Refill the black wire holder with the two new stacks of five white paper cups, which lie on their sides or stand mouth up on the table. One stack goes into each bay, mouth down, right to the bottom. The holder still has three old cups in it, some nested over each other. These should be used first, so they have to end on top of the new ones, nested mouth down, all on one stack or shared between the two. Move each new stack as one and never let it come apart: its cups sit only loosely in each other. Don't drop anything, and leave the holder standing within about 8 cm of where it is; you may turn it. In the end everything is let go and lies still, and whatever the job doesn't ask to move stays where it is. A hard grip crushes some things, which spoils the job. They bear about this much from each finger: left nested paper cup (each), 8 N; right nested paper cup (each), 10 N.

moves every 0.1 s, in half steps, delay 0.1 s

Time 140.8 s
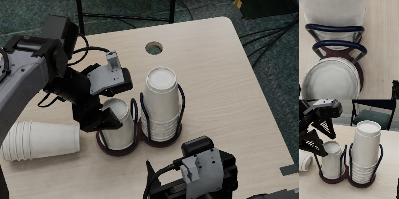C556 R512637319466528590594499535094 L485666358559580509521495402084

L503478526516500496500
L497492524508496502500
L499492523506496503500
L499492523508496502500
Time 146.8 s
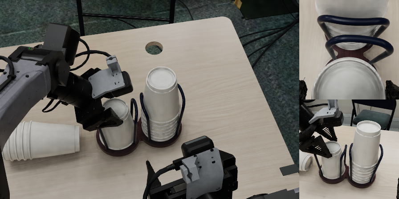C556 R512637319466528590594499535094 L484672361558580515524501403070

hold
hold
hold
hold
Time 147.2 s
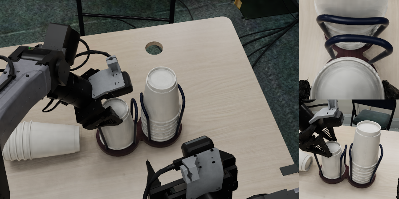C556 R512637319466528590594499535094 L484672361558580515524501403066

hold
hold
hold
L502498499502500499494
L500498500500500500494
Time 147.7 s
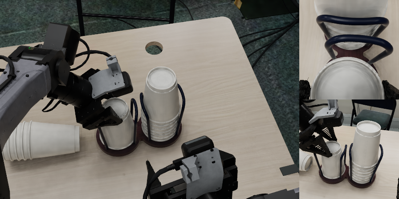C556 R512637319466528590594499535094 L484672361558580515524501403065

hold
hold
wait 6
L505464493503498498500
L508428486508498498500
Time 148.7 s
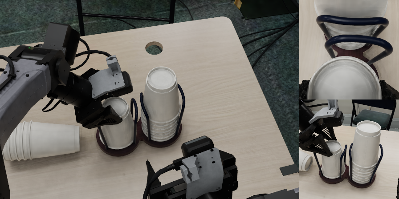C556 R512637319466528590594499535094 L484672361558580515524501403062

L507396480508498498500
L504370477509496500500
L504376477501498502500
L501400477490498503500
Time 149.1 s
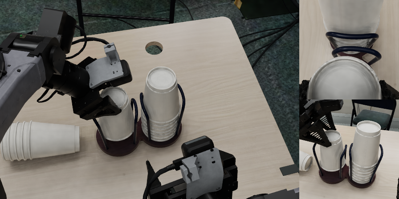C556 R512637319466528590594499535094 L484660361558579518524504403062

L500410475486496503500
L499418473483494502500
L495416475483482502500
L493408474484472504500
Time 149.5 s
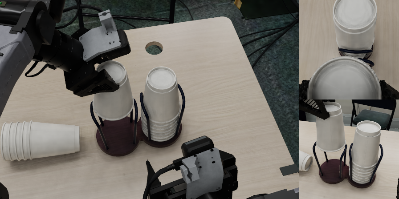C556 R512637319466528590594499535094 L484640362559578521525507403062

L494390476489448501500
L496380477495428498500
L522396499501406490500
L541398521510392481500
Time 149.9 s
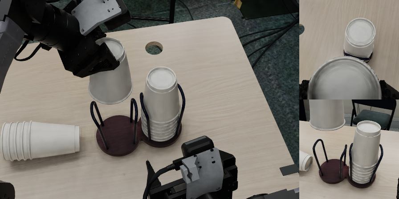C556 R512637319466528590594499535094 L485623361553579532545505411062

L562426539514380476500
L574450560518374474500
L567466559519374469500
L561474556525376466500
